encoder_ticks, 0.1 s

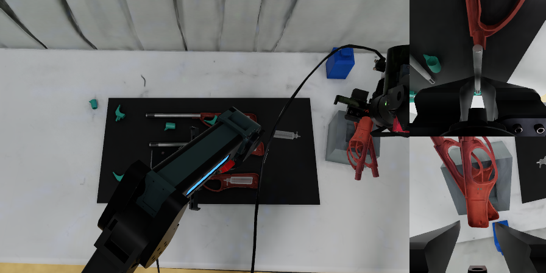R joints -5 120 91 -41 4 11, 474 -307 137, 32 -11 -94, 30 95 0, 46. L joints -36 154 118 -81 -30 -135, 368 90 31, -2 63 -77, -100 -4 0, 7. Camera 140 -6 853, 36 4 -93, 4 -100 -2
1989,3411,3084,1578,2095,2179,46,1636,3803,3396,1127,1707,507,7

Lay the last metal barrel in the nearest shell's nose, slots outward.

1989,3411,3084,1578,2095,2179,47,1637,3802,3401,1116,1721,488,0
